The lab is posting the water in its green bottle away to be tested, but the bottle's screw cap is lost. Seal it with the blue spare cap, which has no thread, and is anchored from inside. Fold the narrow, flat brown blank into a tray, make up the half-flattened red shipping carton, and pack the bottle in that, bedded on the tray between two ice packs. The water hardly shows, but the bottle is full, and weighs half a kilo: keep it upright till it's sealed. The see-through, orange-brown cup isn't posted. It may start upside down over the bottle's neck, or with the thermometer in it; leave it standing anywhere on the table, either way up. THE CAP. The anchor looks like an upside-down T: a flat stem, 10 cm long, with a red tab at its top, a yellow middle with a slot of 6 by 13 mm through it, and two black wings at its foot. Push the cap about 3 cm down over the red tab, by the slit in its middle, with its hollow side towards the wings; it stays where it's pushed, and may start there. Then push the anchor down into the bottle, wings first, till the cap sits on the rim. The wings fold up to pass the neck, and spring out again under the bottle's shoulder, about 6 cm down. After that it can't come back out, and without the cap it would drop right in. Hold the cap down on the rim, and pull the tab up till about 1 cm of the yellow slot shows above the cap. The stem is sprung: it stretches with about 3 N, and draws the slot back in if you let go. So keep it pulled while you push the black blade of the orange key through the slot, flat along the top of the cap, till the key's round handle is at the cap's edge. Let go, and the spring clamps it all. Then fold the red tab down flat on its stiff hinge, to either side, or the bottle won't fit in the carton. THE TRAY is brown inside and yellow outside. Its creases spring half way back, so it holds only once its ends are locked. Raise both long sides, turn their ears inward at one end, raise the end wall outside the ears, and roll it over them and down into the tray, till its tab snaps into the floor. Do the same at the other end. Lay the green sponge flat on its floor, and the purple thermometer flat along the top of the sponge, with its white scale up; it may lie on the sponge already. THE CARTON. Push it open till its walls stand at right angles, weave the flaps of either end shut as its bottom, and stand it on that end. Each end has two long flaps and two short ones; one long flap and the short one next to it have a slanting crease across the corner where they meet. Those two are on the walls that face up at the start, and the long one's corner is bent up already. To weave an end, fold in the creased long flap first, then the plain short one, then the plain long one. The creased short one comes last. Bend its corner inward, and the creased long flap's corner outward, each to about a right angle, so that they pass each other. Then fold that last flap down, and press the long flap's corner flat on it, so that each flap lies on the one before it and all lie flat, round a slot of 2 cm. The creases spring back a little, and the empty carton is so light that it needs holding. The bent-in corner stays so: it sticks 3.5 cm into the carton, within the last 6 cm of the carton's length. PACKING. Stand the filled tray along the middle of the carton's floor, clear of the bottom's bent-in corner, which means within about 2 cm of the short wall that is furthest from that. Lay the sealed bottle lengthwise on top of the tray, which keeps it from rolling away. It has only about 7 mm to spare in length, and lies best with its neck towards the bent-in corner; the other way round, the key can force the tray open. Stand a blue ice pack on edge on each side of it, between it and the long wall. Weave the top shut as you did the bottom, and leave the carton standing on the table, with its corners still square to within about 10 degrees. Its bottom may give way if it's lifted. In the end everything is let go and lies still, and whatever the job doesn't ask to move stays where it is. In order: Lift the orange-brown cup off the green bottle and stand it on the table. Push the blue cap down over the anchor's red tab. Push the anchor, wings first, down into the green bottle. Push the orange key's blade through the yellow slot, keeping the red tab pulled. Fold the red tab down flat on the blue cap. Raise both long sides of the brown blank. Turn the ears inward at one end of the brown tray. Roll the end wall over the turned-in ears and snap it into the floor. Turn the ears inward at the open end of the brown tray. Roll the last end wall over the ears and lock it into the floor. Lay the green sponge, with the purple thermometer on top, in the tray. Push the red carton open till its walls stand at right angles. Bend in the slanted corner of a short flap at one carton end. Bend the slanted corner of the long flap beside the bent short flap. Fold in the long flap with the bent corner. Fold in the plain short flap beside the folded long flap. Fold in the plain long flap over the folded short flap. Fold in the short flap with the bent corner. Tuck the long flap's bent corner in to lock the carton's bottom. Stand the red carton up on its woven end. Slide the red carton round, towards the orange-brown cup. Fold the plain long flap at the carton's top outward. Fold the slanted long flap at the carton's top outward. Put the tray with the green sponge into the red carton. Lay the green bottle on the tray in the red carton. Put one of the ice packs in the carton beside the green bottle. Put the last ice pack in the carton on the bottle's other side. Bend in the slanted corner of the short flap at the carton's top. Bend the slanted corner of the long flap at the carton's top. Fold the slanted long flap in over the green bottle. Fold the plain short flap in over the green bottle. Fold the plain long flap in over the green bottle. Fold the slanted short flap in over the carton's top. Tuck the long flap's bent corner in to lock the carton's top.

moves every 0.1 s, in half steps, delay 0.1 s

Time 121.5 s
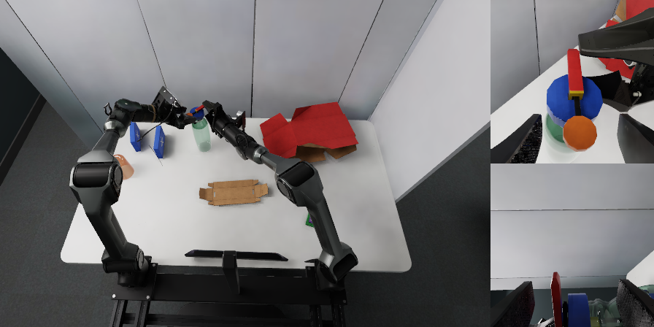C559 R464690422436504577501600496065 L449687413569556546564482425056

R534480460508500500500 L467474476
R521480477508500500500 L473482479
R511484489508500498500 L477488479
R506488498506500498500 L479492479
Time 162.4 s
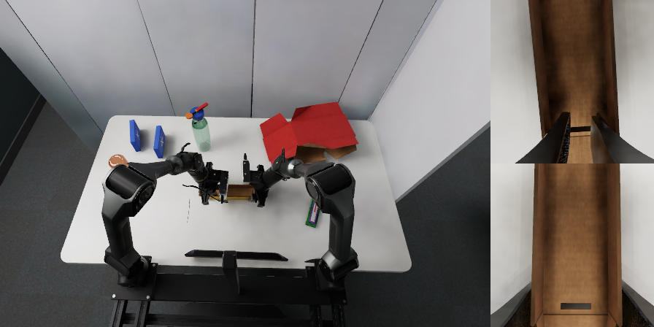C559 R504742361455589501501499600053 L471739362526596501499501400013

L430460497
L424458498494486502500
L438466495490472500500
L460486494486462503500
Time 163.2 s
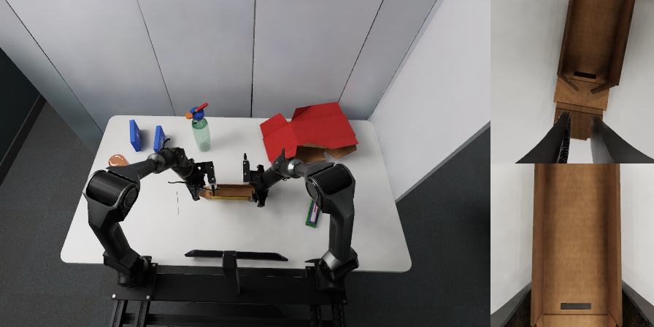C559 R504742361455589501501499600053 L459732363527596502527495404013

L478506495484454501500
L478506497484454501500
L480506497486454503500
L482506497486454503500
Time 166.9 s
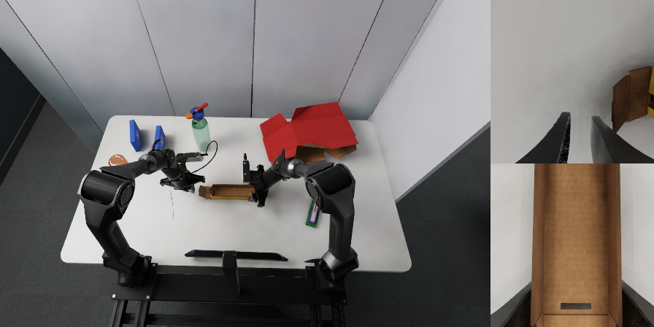C559 R504742361455589501501499600053 L447735362521598501598479500014

L498542500497500514500
L500546498499500516500
L502532500501500512500
L502518502500500506500
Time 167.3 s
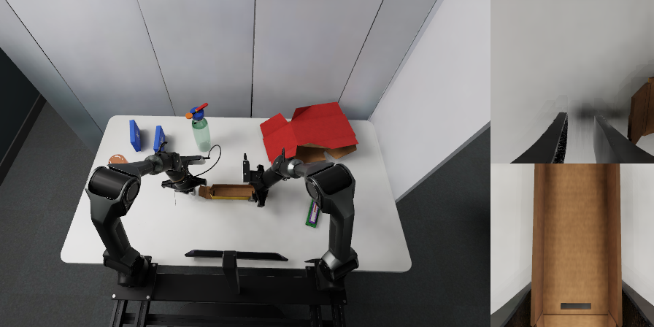C559 R504742361455589501501499600053 L447741362514599500599486501018

L514508499500502500500
L526506499498502496500
L532500498499502482500
L532496502498500466500
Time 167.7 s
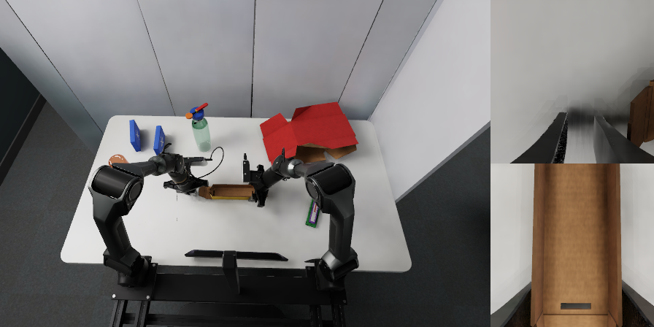C559 R504742361455589501501499600053 L448742361514599500599486500018

L530490503500502458500
L524488501500500454500
L528484501500500454500
L532478500500502452500
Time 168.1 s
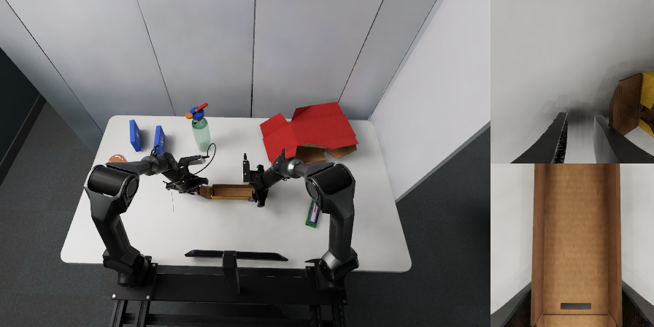C559 R504742361455589501501499600053 L453740362535594500594465500018

L540478496498502456500
L544482492496504458500
L544494492497502472500
L540506492497502482500
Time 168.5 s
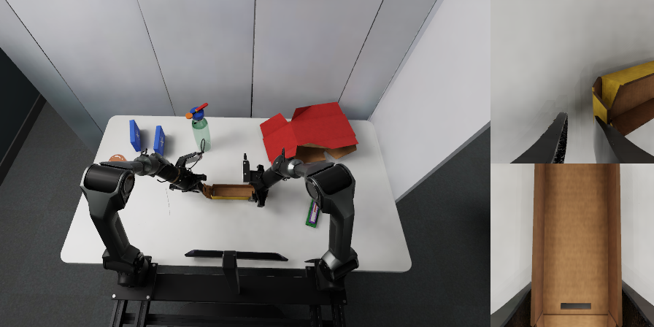C559 R504742361455589501501499600053 L458737363555583501583445500018

L538504492496502490500
L538498490496502494500
L544498490
L548498494
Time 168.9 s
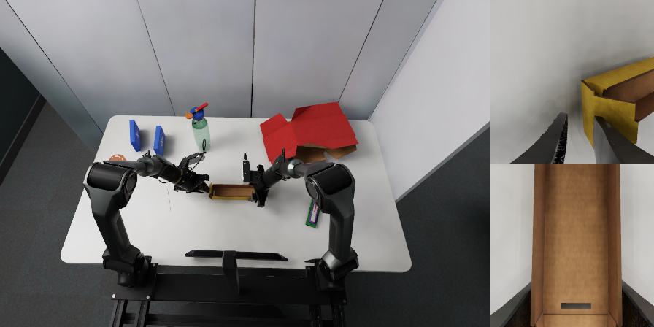C559 R504742361455589501501500600053 L462737362559581501581441500018

L546504498
L540508500
R496500500 L540510498
R492498500 L532508496
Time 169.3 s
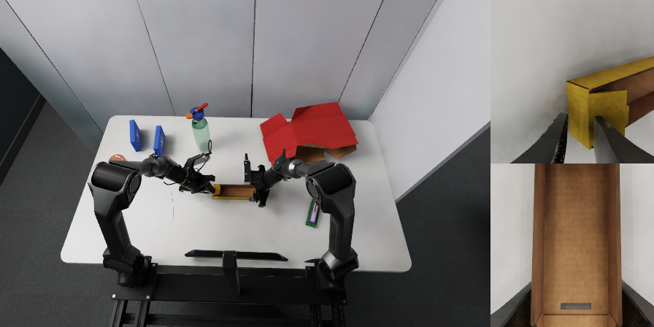C559 R505742361456590501502499600053 L467738362559581501581441501018

R492498500 L524506497
R494498500 L514506497
R494498500 L508508500499502512500
R494498500 L508512500499502526500
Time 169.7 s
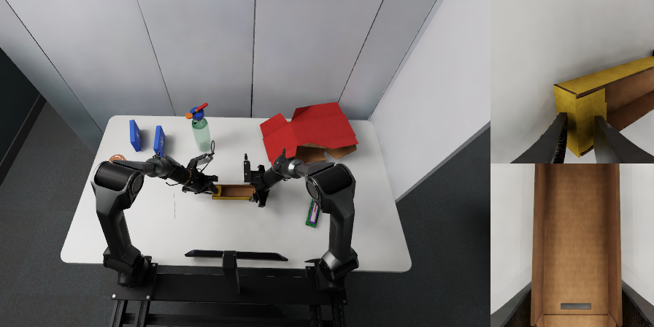C559 R505742361456590501501499600053 L469738362559581501581441501018

R494498500 L506512500500500536500
R496498500 L504512502500500538500
R494498500 L504512500500500540500
R496498500 L502512500500500540500
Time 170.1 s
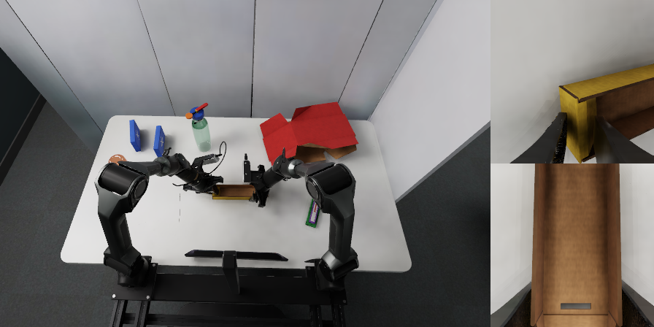C559 R505742361455590501501499600053 L470740362543590500590457501018

R496498500 L500514500500500540500
R496498500 L500514500500500540500
L500516500498500542500
L500516498498500542500
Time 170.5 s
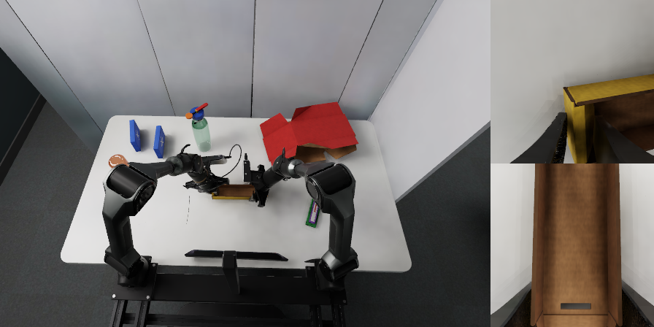C559 R504742361455589502502499600053 L469741362522597501597478500018

L498512498497500530500
L498510496499500516500
L500508496498500506500
L502506496
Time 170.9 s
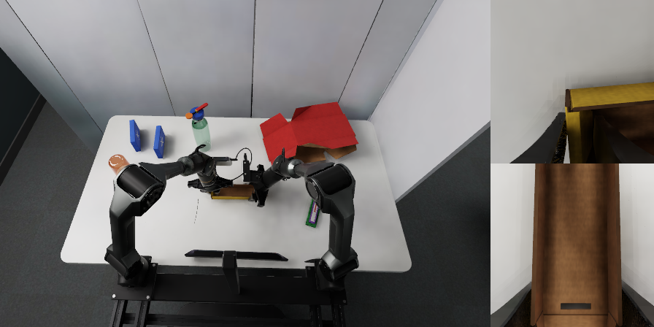C559 R504742361455589501502499600053 L469742362508600501600492500018

L502506496
L504506496
L504506496
L504506496
L504506496
L504506496
L504504496
hold
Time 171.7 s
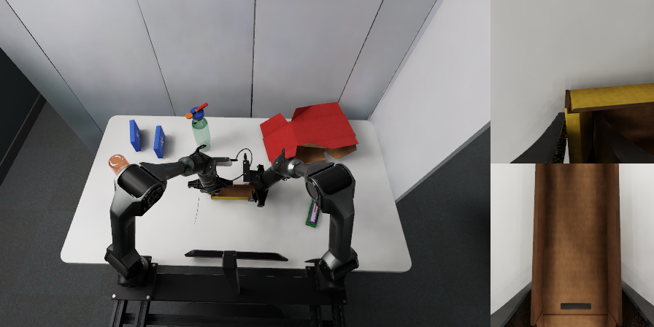C559 R504742361455589501502500600053 L469742362507600501600493501018

hold
L500500500498500502494
L496500500498500502494
L494500500500500502491
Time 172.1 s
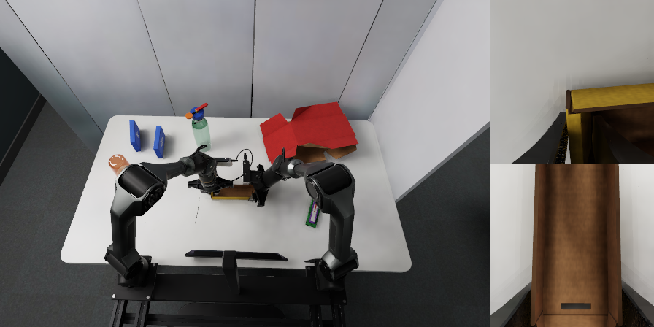C559 R504742361455589501501499600053 L469743362506600500600494500015

L492498502500500502492
L496498502500500500494
L498498500500500500495
L498498502500500500495
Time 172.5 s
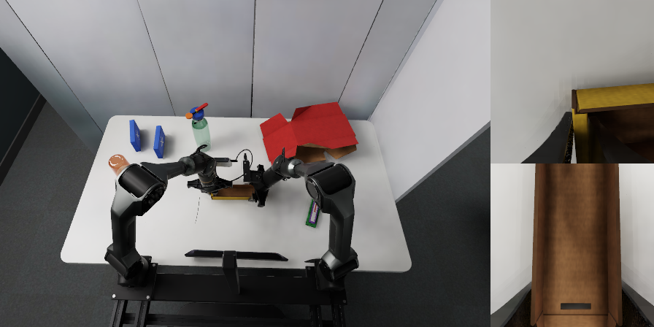C559 R504742361455589501501499600053 L468743362505600500600495500008

L498498502500500500495
L498498502502500500504
hold
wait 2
R500496500 L498498500500498500540
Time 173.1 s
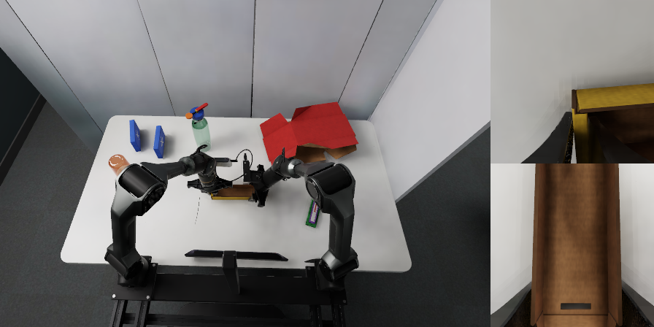C559 R504742361455589501501499600053 L468743362505600500600495500008

R500490500 L498498500500500500540
R500490500 L498470500502506498540
R500492500 L498442500504514496537
R500494500 L498444502504512496524
